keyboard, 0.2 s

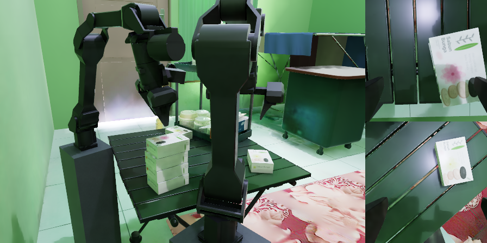R 164 195 659, 12 94 31, 95 -2 -31, 86. L -58 192 633, 18 98 11, 35 4 -93, 85. Camera 373, 0 31 95, 100 0 0

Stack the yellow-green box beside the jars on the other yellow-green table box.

R> a33 f11 w39 k1 q9 l1 x1 L> a19 r19 w48 k2 e8
